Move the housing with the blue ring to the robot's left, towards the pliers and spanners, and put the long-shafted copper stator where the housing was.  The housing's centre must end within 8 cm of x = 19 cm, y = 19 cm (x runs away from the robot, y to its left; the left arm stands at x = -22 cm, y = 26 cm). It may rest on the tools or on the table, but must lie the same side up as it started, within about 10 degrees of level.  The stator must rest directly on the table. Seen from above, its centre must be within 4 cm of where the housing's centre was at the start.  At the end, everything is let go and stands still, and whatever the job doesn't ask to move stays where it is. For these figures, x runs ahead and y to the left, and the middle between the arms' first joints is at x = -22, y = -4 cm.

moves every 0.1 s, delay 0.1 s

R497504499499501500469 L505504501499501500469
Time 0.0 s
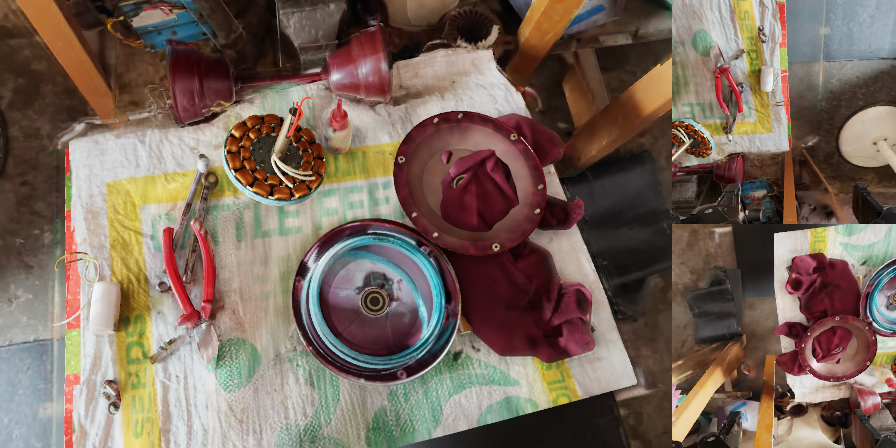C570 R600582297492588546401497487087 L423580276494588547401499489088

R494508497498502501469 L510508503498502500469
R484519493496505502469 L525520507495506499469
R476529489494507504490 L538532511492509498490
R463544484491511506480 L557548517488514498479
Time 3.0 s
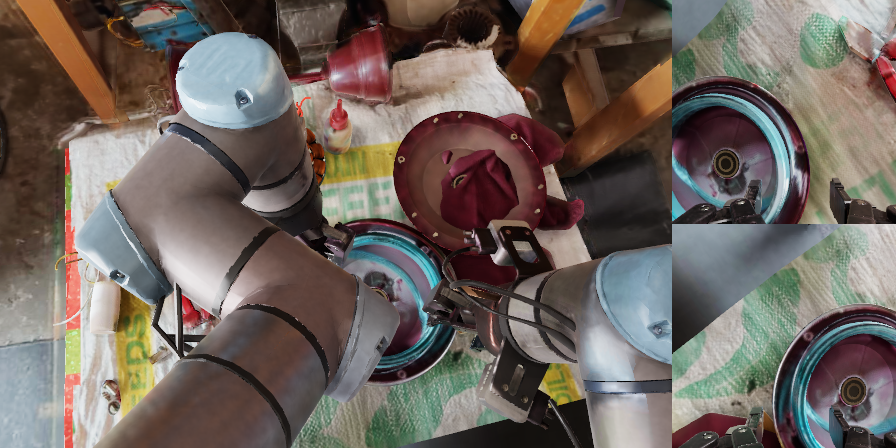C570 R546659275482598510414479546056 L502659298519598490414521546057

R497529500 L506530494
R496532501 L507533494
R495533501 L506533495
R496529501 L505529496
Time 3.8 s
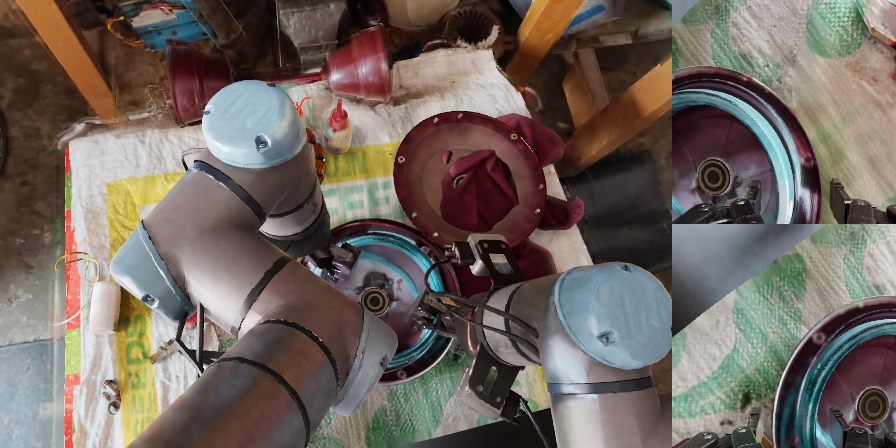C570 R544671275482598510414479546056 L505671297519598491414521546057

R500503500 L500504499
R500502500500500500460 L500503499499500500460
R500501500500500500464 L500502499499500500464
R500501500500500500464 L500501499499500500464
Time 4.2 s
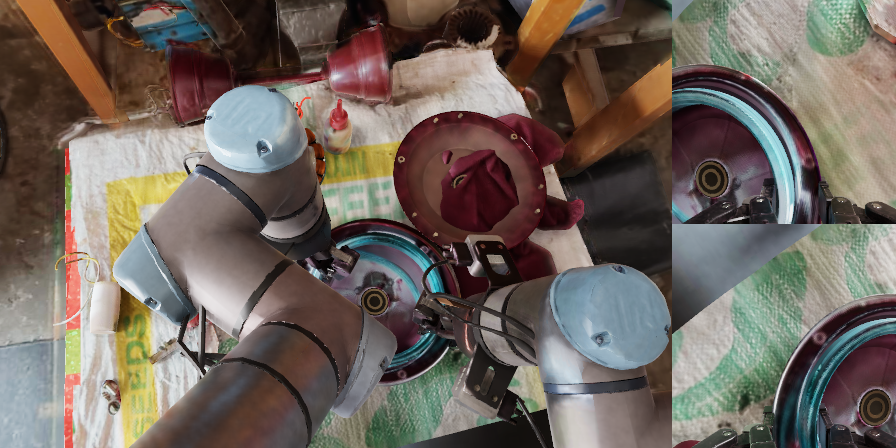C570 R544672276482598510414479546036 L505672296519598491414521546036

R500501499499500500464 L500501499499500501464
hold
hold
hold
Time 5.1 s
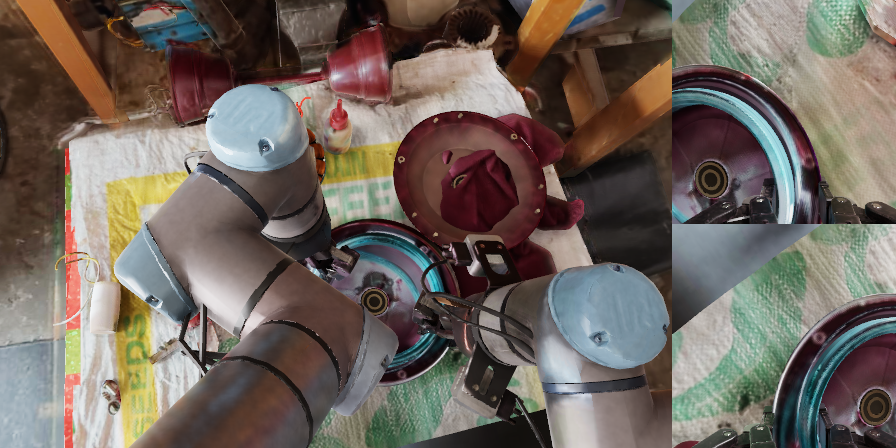C570 R543672275482598510414480546036 L504672296518598490414521546036

R500500500 L500500500
R500500500 L500500500
R505503502 L505503502
R505503501 L505503502
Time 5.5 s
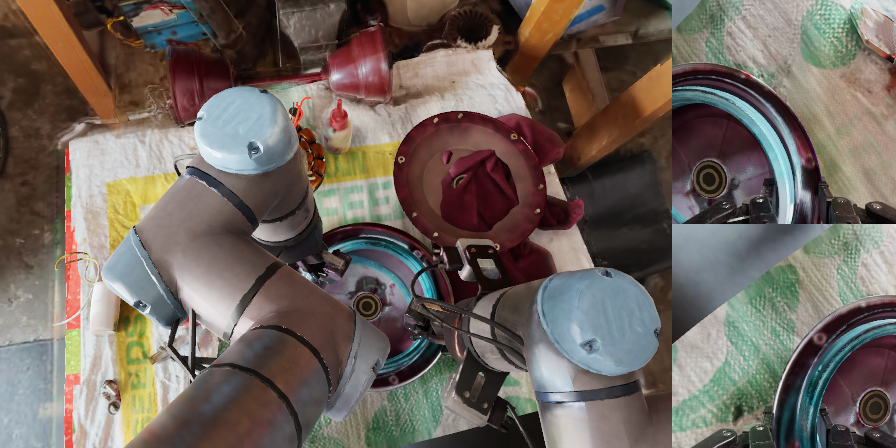C570 R541671274482598509414480546036 L503672295518598489414520546036

R502502500 L503502502
L502500502
L501499502
hold
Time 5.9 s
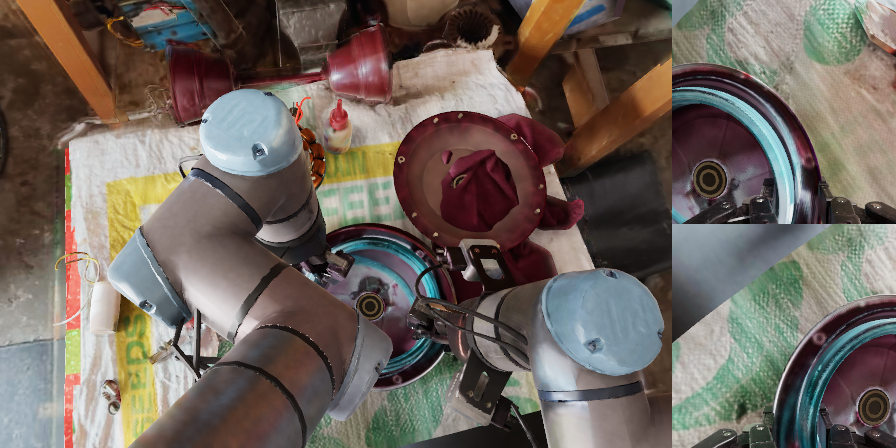C570 R542672274482598509414480546036 L503673295518598489414521546036

hold
R500498499 L501497501
R499495499 L500494500
R498489498 L499488499
R496484497 L497483499
R496482498 L497481499
R495480498 L496478499
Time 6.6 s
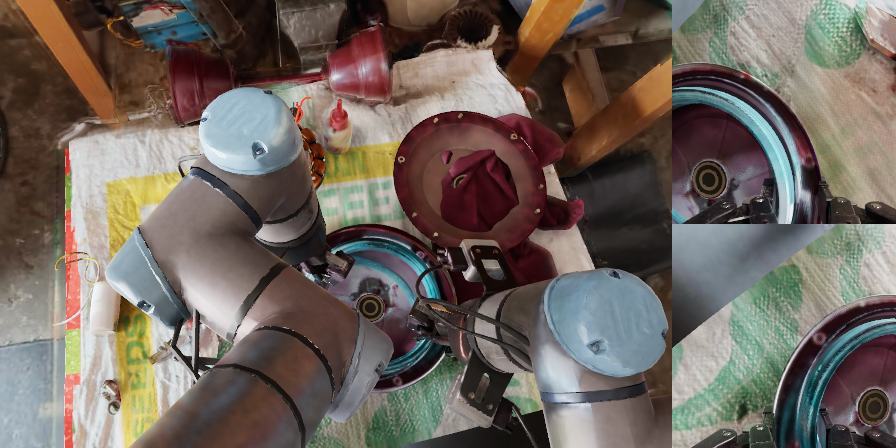C570 R542670273482598509414480546036 L503671294518598489414521546036

R494479497 L495477499
R494481498 L495479499
R495482498 L496481499
R496485498 L497483500
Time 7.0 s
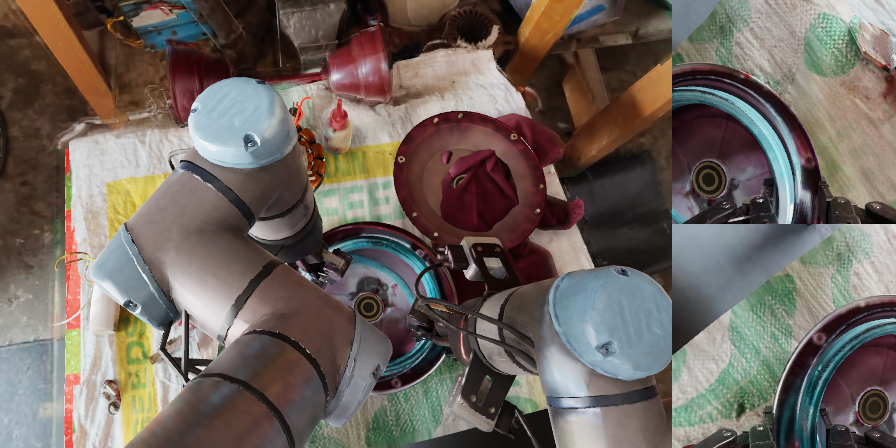C570 R540665272482598509414480546036 L502667293518598489414521546036

R497488499 L498487500
R498492500 L499490501
R498495500 L499493501
R499497501 L500495502
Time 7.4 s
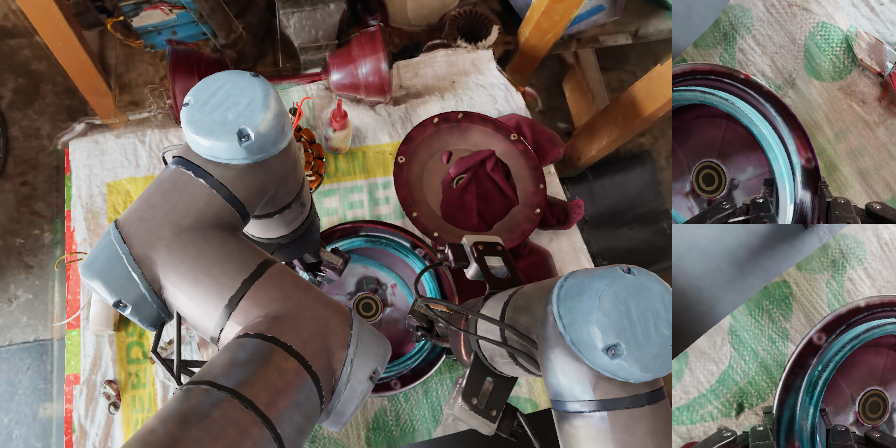C570 R540663272482598509414480546036 L501664293518598489414521546036

R499497501 L500495502
R499498501 L500496502
R499498501 L500496502
R499498501 L500496502
R499498501 L500496502
L500496502
L500497502
L501497502
L501498501
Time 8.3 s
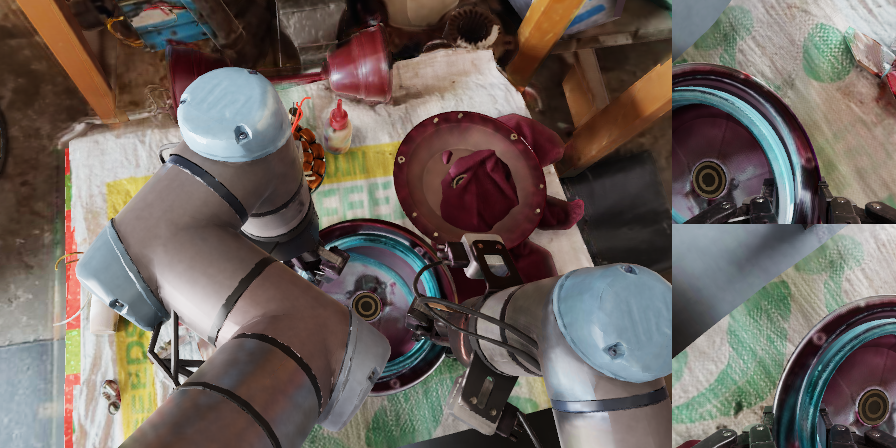C570 R540662272482598509414480546036 L501663293518598489414521546036

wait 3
R496501499 L497500501
R493501500 L494499501
R482501500 L483499502
R473501501 L474499502500500501490
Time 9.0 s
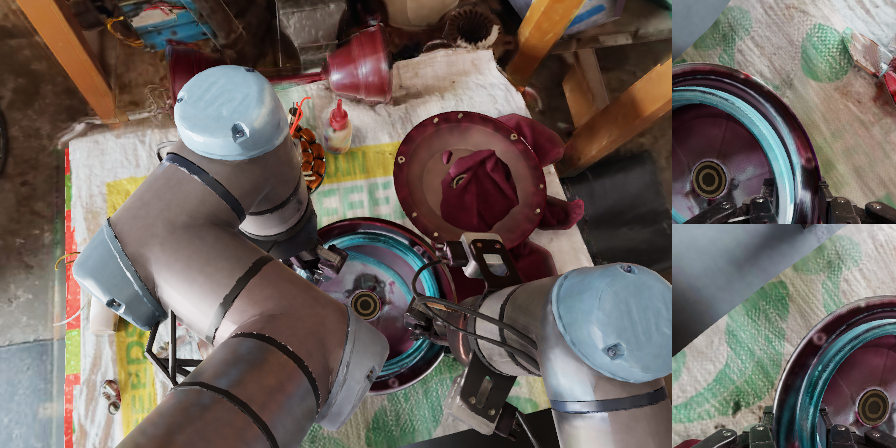C570 R539662272482598510414479546036 L500663294518598490414520546036

R457501502 L458498503
R445501503500500501490 L446497504500500502490
R430501504 L431497505
R420501505500500502490 L420496505500500502490
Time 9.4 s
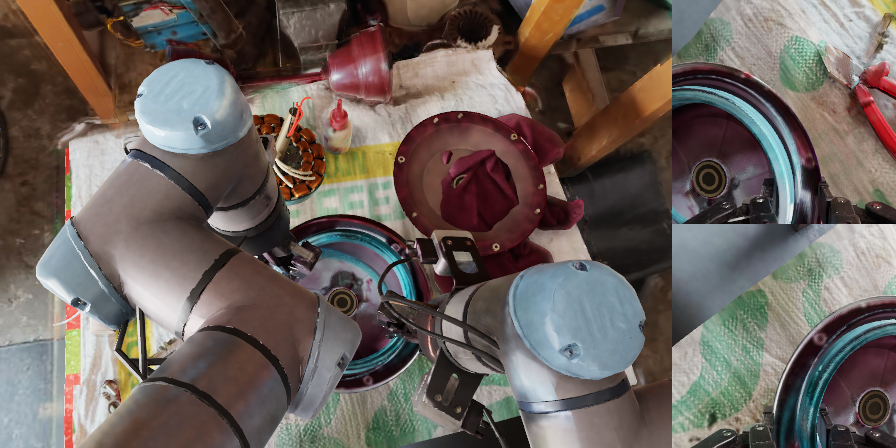C570 R528662273481598510414479546037 L489662295516598490414519546036

R412501506500500503490 L412496506501500503490
R407501506 L407496506
R404501506500500503490 L405496506
R403501506 L403496506501500503490
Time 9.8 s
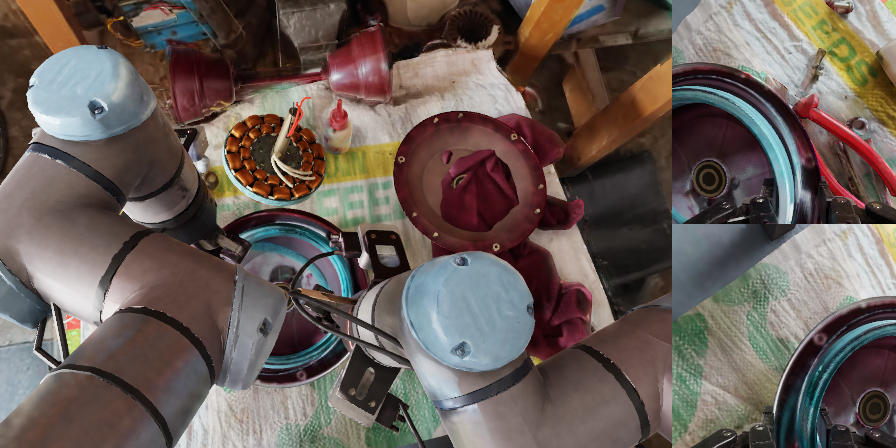C570 R510661274479597510414477546037 L471661296515598490413518547036

R404501505500501503490 L404496505
R405501506 L406495506500500503490
R414501505 L414495506
R422501505501500502490 L422496505500500502490
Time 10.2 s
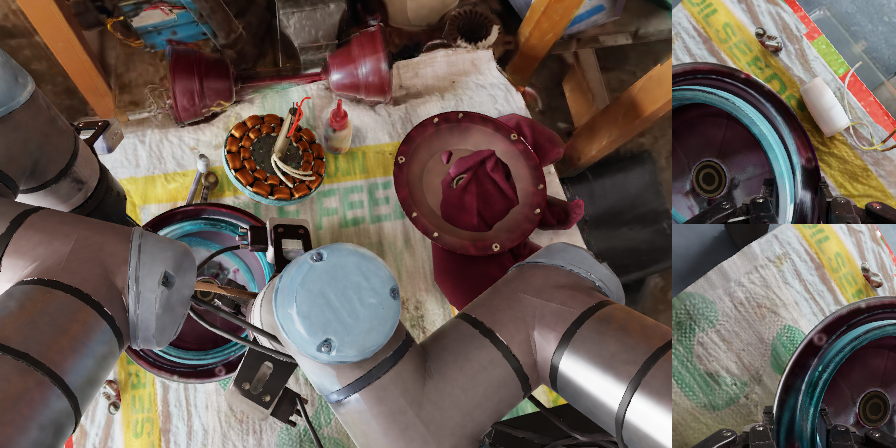C570 R484661276477597510415475546036 L445660297512599491413515547036

R439508504 L440504504
R454513502 L455510503
R471518501 L471515502
R483520501 L484518501
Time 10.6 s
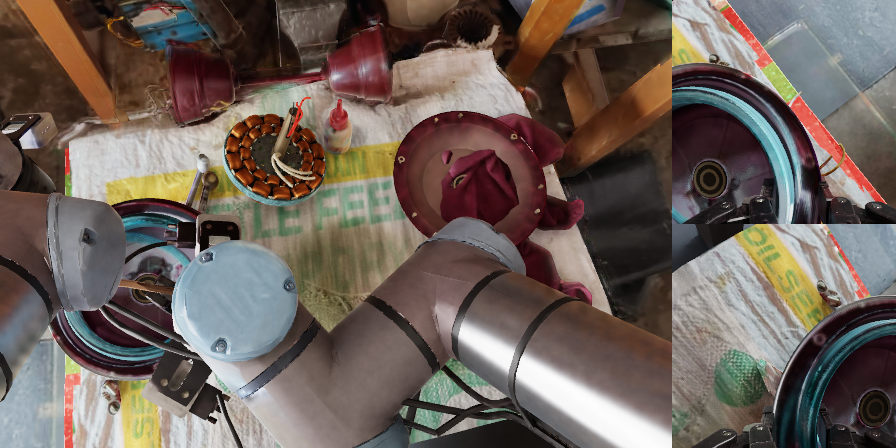C570 R470662276476596511415474546036 L431660298511599491413514547036

R492519500 L492517501
R497517499 L497516500
R499514499 L499514500
R500512499 L500511500
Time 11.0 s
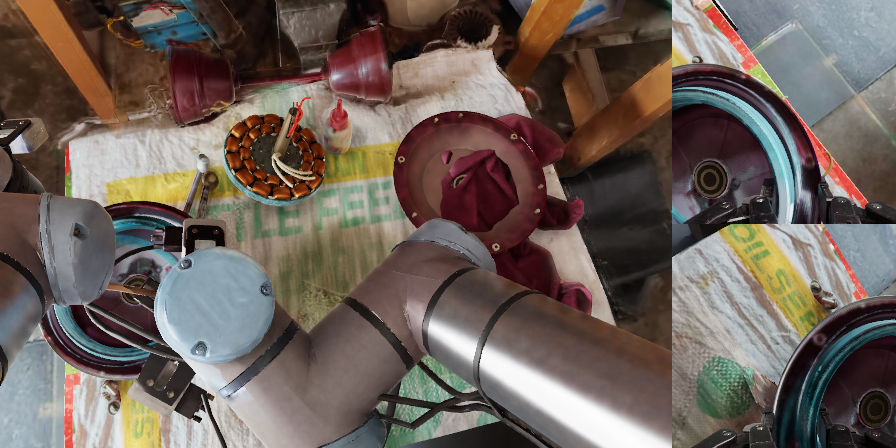C570 R467666277476596511415473546036 L429663298511599491413514547036

R501509499 L501508500
R501506499 L501506500
R501505499 L501505499
R501504499 L501504499
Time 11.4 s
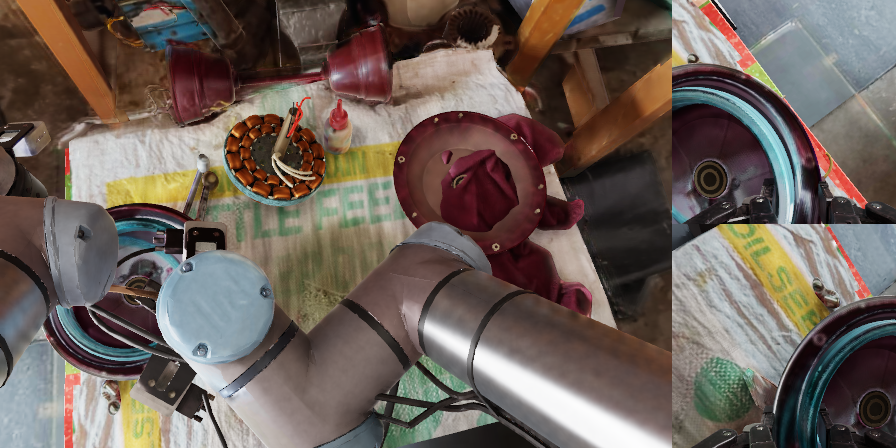C570 R467667277476596511415473546036 L429665298511599491413514547036

R501503499 L501503499
R501503499 L501503499
R501503499 L501503499
R501503499 L501503499
R501503499 L501503499
R501503499 L501503499
R501503499 L501502499
R501503499 L501502499
R501503499 L501502499
R501502499 L501502499
R501502499 L501502499
R501502499
R501502499
R501502499
R501502499
R501502499
R501502499
R501503499 L501502499
R501504499 L501503499
R501504499 L501503499
R501505499 L501504499
R501505499 L501503499
R501504499 L501503499
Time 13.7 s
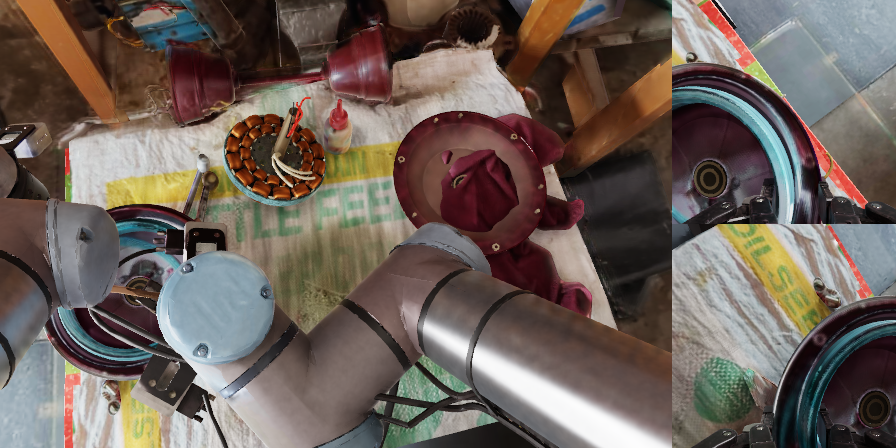C570 R467668277476596511415473546036 L429666298511599491413514547036

R501504499 L501503499
R501504498 L501503499
R501504498 L501502499
R501503498 L501502499
R501503498 L501502499
R501503498 L501502499
R501503499 L501502499
R501503499 L501502499
R501503499 L501502499
R501503499 L501502499
R501503498 L501502499
R501503498499500500520 L501502499500500501522
R501503498499500500520 L501502499500500501522
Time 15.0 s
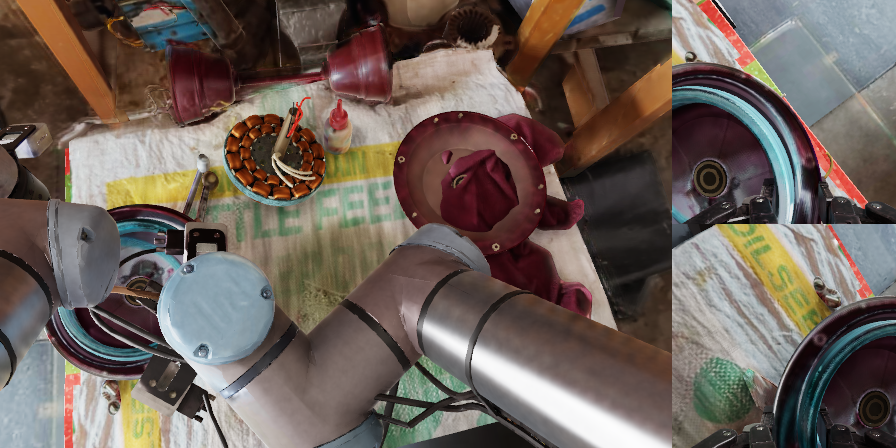C570 R467668277475596511415473546036 L429666298511599491413514547036

R501503498499500500520 L500502499500500501522
R501503499500500500520 L500502498499500500522
R501503499500500500520 L500501498499500500521
R502503500 L500501498499500500507
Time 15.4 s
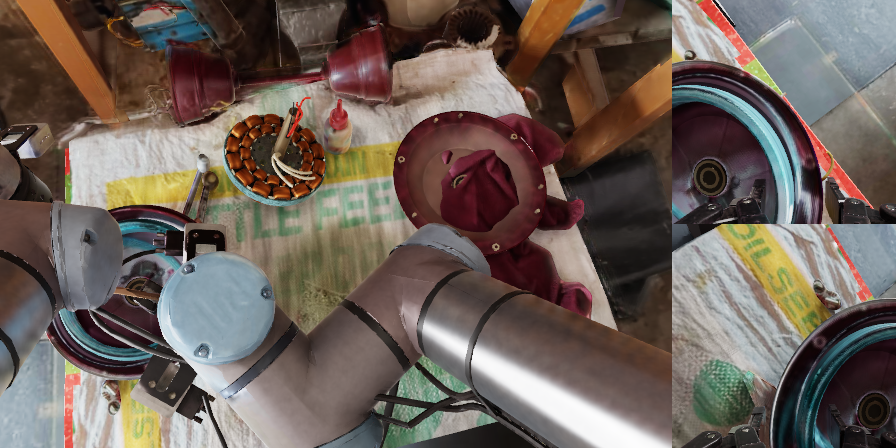C570 R467668276475596511415473546056 L429666298511599492413513547058

R502503500 L500501498
R502503500
R502503500
R502503500
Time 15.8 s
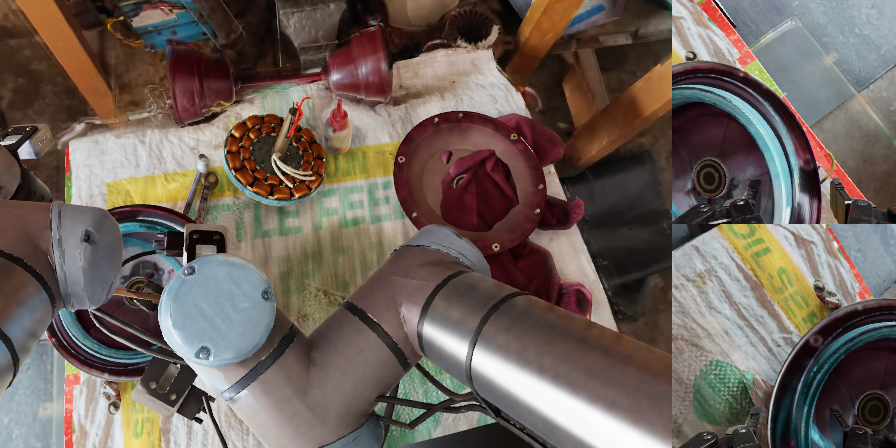C570 R467668276475596511415473546057 L429666298511599491413514547058

R502503500
R501502500
hold
R501494500 L499497500
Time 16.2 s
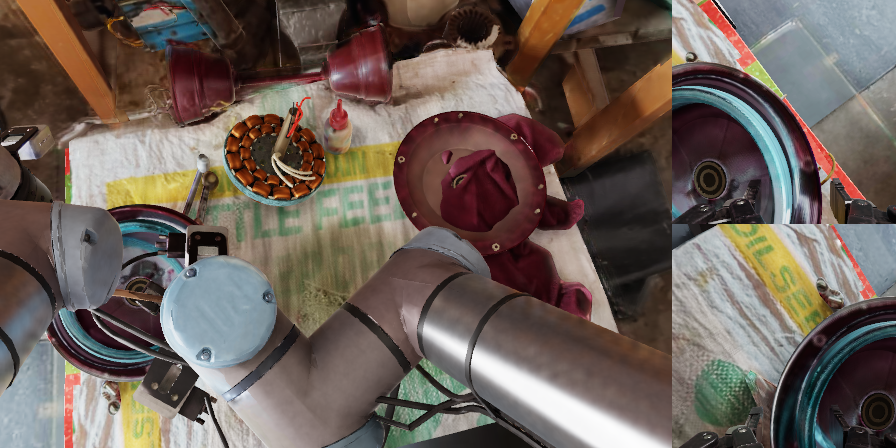C570 R468669276475596511415473546057 L429667298511599491413514547058

R503488500 L499493501
R507471498 L498484502
R511455496 L497474503
R531442497500499499500 L498460506
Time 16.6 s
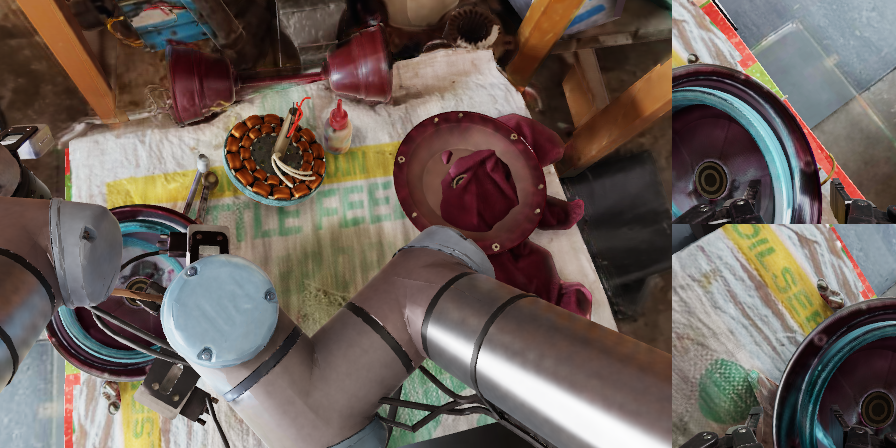C570 R468667276476596511415474546057 L429665298511599490413514547058

R550433499501498499500 L499449508502500500500
R576440505502496498500 L515447515506502499500
R597451509503494498500 L531448522510503499500
R612461512504493497500 L551459529514505498500
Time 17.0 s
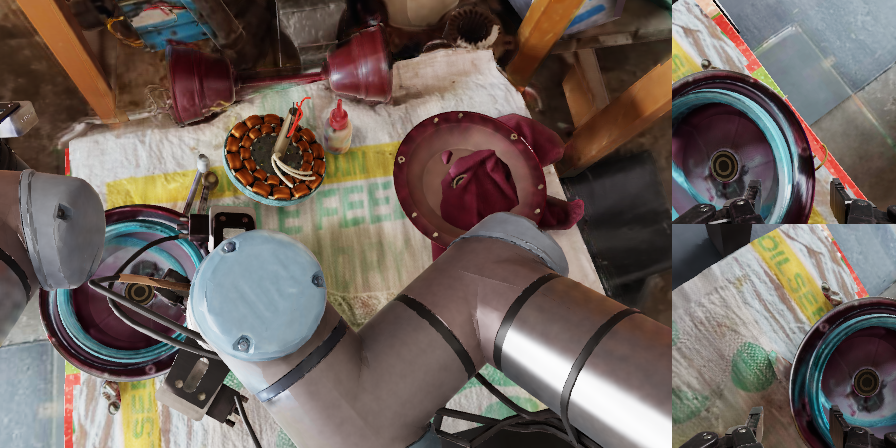C570 R482651277477597511414474544057 L430654300511599492413513547058

R620469514504492497500 L566470534517506498500
R624473515504492497500 L576478538519507497500
R626474515504492496500 L581484539520507497500
R626475515504492496500 L583488538520507497500
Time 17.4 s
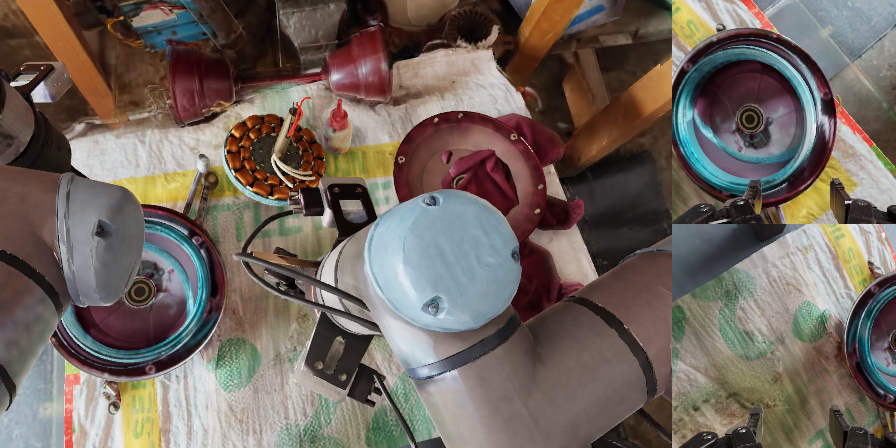C570 R511644281479597513411475537057 L446647309512599506416507553058

R627475515504492496500 L584489538520508497500
R627475515504491496500 L584490538520508497500
R627476515504491497500 L584491538519508497500
R624476515504491497500 L579493536518507497500
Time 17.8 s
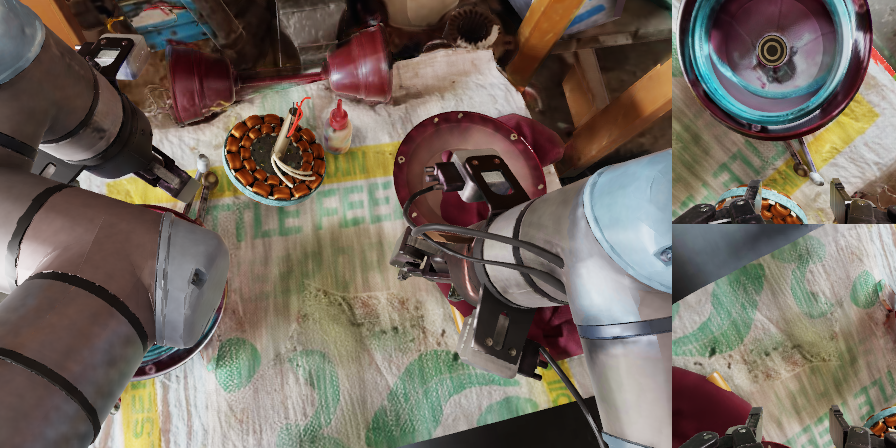C570 R542638286481597515407477530057 L466644319515597521420500559058

R621476515504492497500 L574493533517506497500
R608479513504493497500 L563494528515505498500
R595480511504494497500 L554494524513505498500
R573483509503495498500 L540496518510504498500
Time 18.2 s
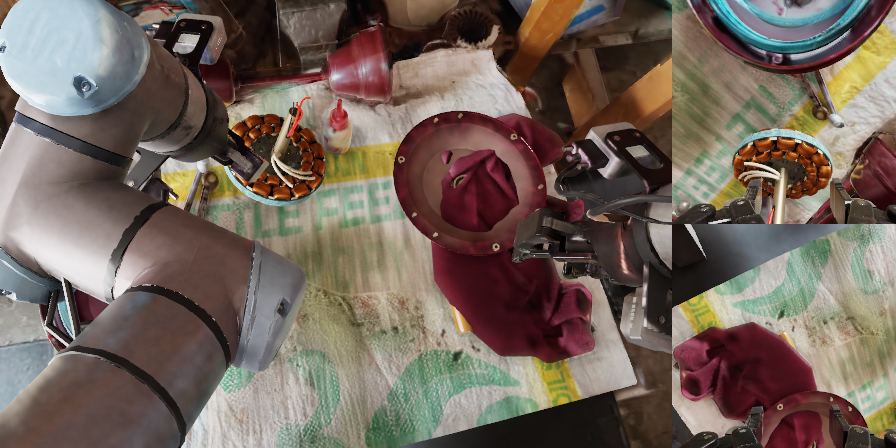C570 R567634290482597516405479524057 L481643326518593532422493563058

R555487506502496499500 L530496514507503499500
R535491504502498499500 L519497509505502499500
R520493503 L511498506
R510495502 L506498503
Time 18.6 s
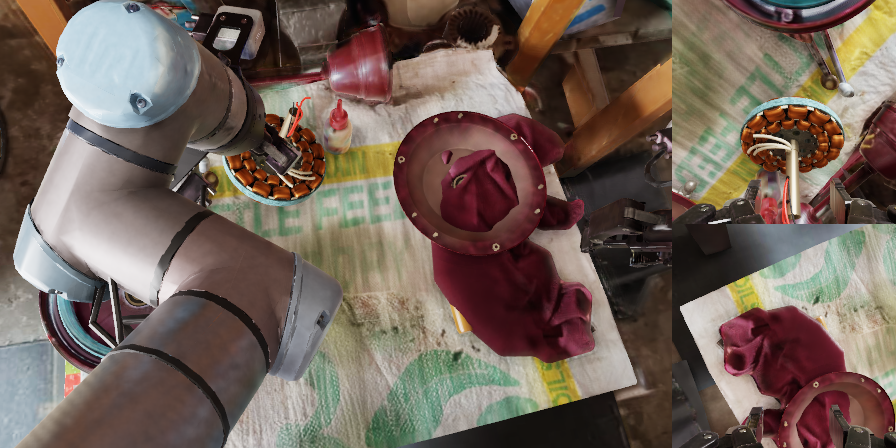C570 R582631292483597517404480521057 L489642330520591537424490564058

R505496501 L503499502
R502497501 L502499501
R501497501
R500497501
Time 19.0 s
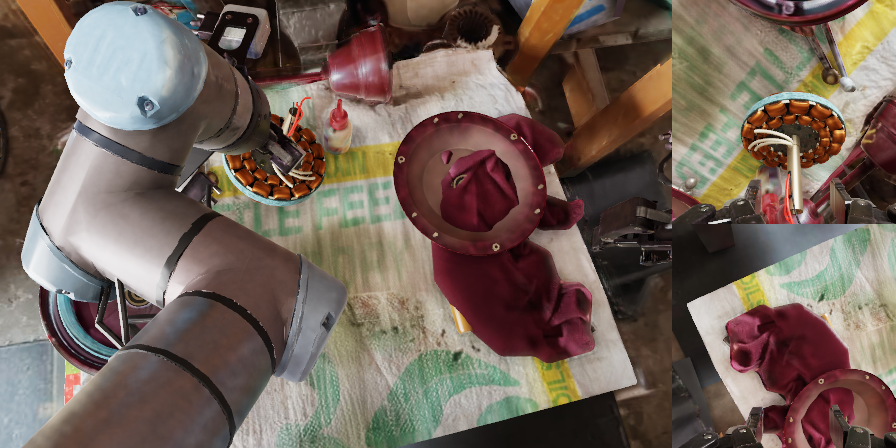C570 R584631292483597518404480520057 L490642331520590538424489564058

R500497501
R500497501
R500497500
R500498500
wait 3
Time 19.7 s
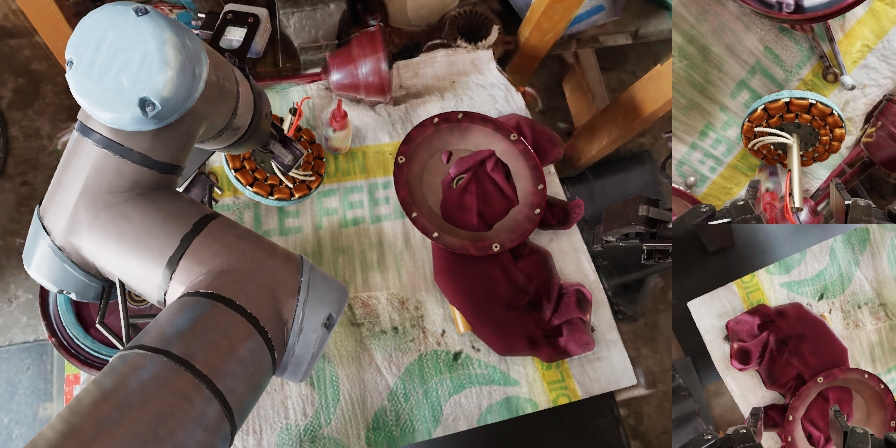C570 R584630293483597518404480520057 L490642331520590539424489564058

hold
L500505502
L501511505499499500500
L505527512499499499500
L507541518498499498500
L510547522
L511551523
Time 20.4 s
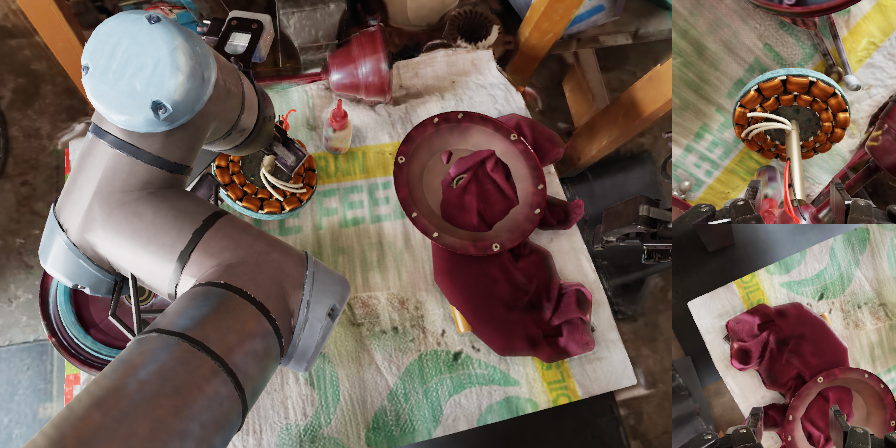C570 R584630293483597518404480520057 L491649334521590538424491564058

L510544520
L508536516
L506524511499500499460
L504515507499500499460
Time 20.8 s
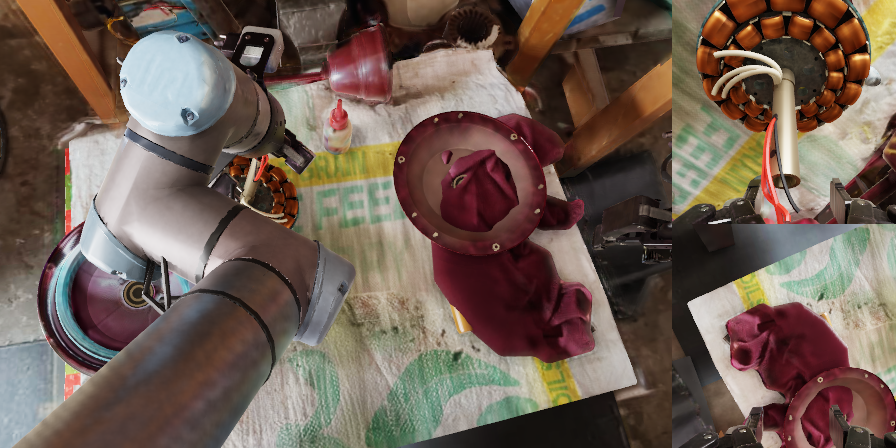C570 R584630293483597518404480520057 L493659338521590537424492564058

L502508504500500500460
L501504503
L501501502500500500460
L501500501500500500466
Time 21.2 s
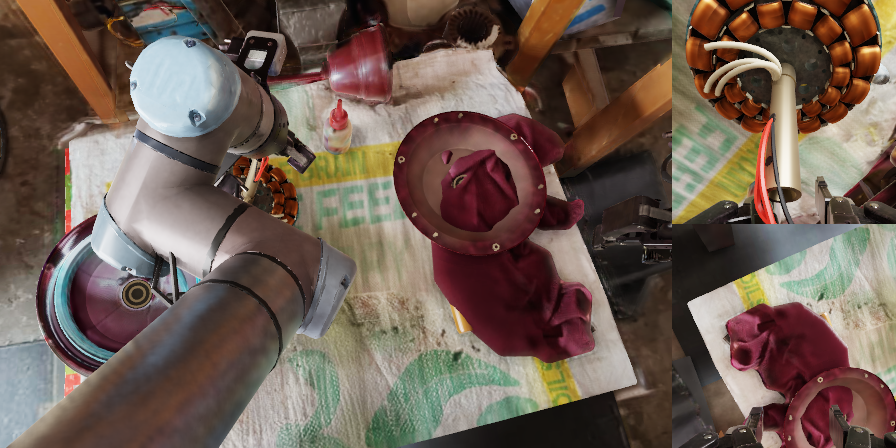C570 R584630293483597518404480520057 L494661339521590537423492564020

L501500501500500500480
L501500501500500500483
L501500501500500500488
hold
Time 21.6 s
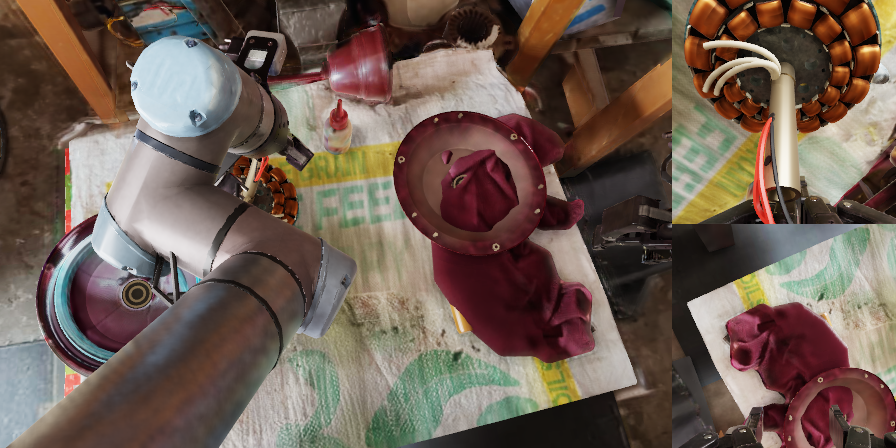C570 R584630292483597518404480520057 L494661339521590537423492564000

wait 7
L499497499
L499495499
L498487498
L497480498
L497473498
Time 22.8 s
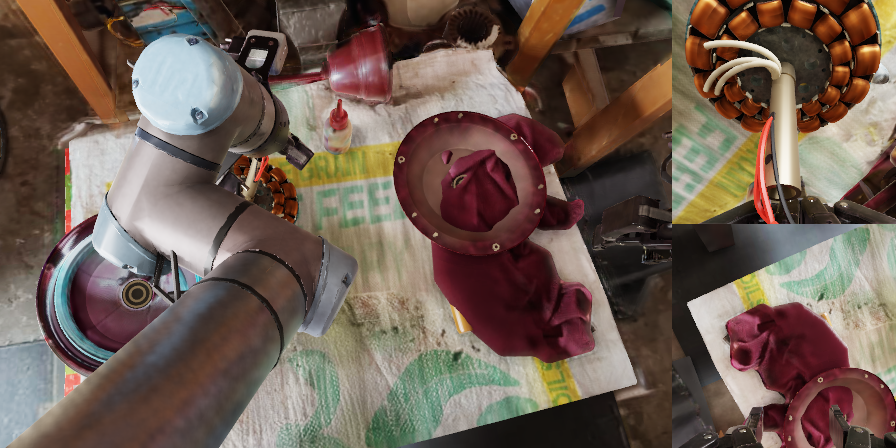C570 R584630292483597518404480520057 L494661339521591537423492564000

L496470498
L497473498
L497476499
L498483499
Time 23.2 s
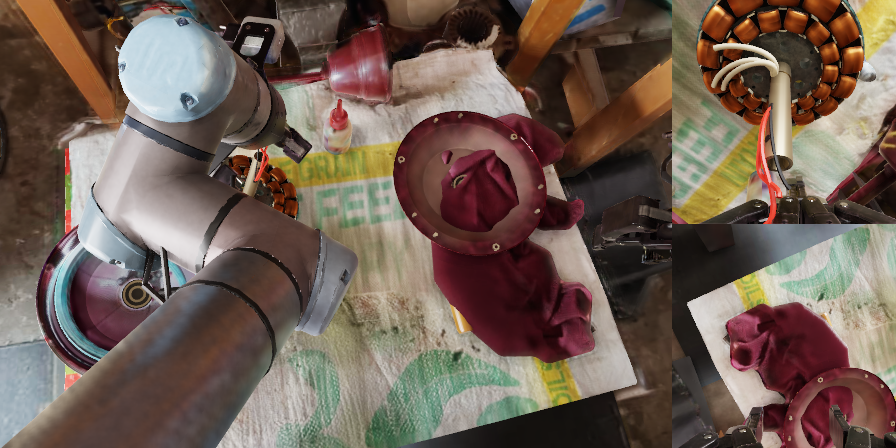C570 R584630292483597518404480520057 L493654338521591537423492564000

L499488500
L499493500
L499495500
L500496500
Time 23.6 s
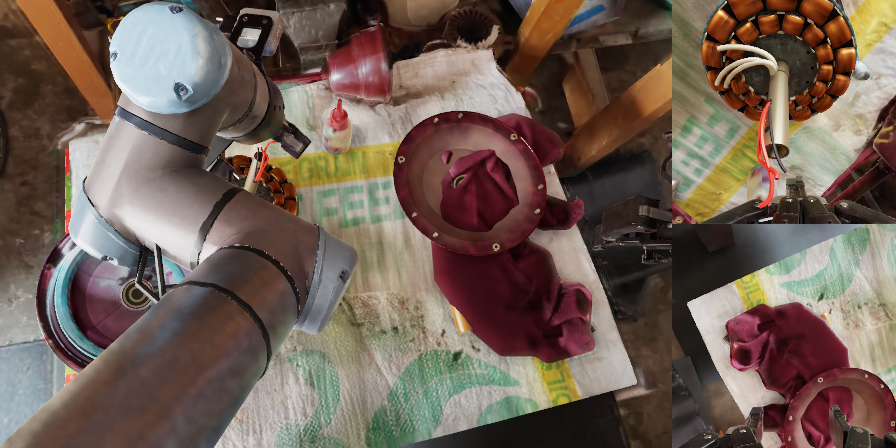C570 R584630292483597518404480520057 L493652338521591537423492564000

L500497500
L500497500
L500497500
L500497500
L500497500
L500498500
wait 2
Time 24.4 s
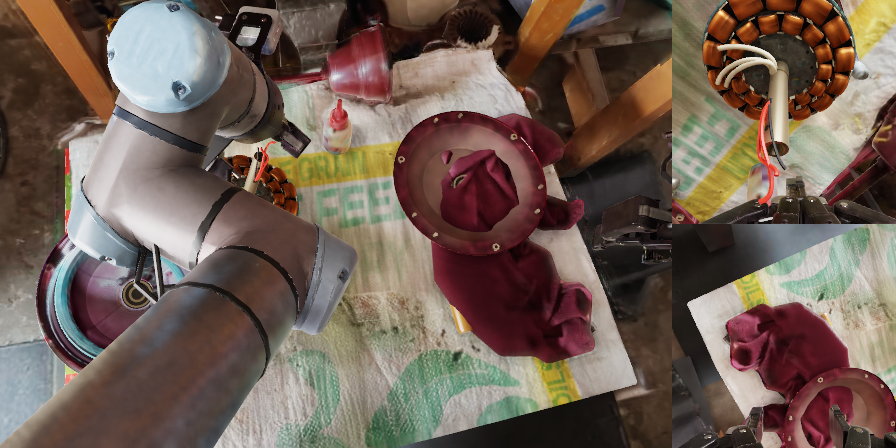C570 R584630292483597518404480520057 L493651338521590537423492564000

hold
hold
L499496498500500500540
L498492496500500500540
L497486493500500500540
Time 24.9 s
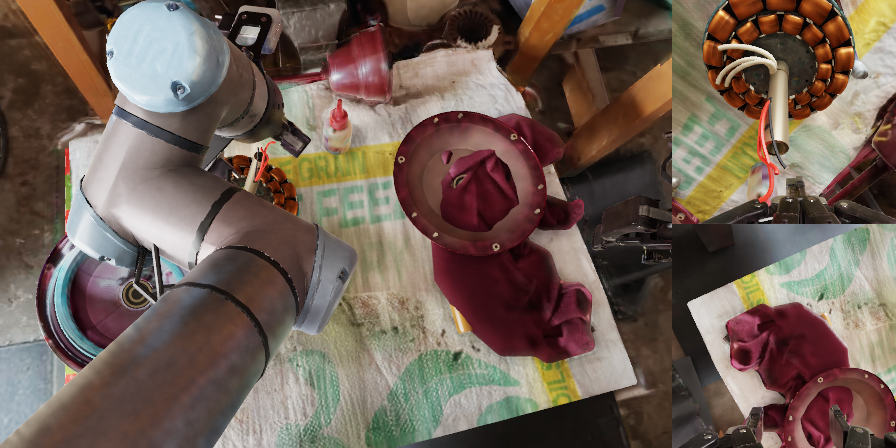C570 R584630292483597518404480520057 L493650338521590537423492564000

L495482489500500500540
L490487480499500500540
L485492472499499500537
L479503464499499499523
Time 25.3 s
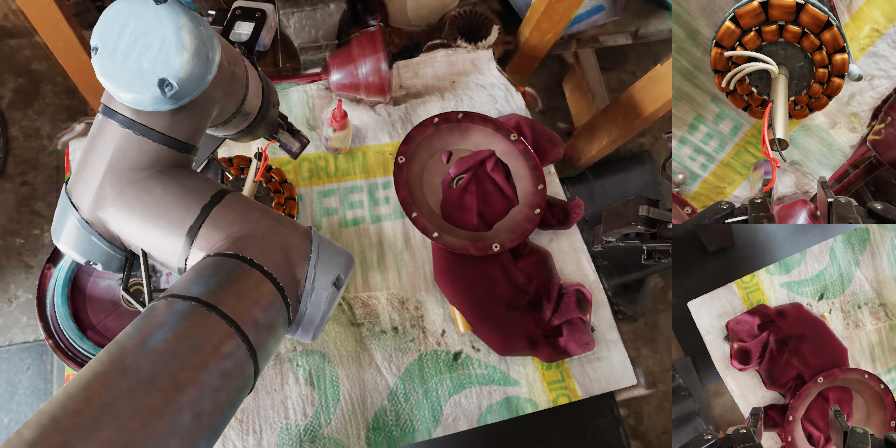C570 R584630292483597518404480520057 L491647335522590537423492564040

L475511458499499499520
L474519458499499499515
L474524459499500499505
L481525471
